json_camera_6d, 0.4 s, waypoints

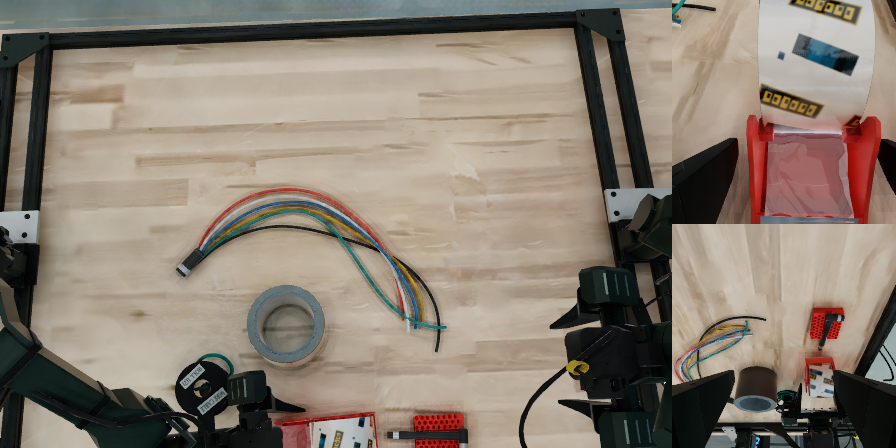R 259 157 748, -48 26 84, 2 96 -28, 79. L -49 287 869, 80 8 60, 11 95 -28, 75. Camera 953, 0 -29 -96
{"right": {"position": [0.259, 0.157, 0.748], "rotation": [0.874, 0.118, 0.471, 0.024, 0.959, -0.284], "gripper": 0.079}, "left": {"position": [-0.049, 0.287, 0.869], "rotation": [0.593, -0.288, -0.752, 0.108, 0.954, -0.280], "gripper": 0.075}}

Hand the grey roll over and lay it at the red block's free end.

{"right": {"position": [0.259, 0.157, 0.748], "rotation": [0.874, 0.118, 0.471, 0.023, 0.959, -0.283], "gripper": 0.079}, "left": {"position": [-0.040, 0.232, 0.786], "rotation": [0.765, -0.121, -0.632, 0.011, 0.985, -0.175], "gripper": 0.067}}
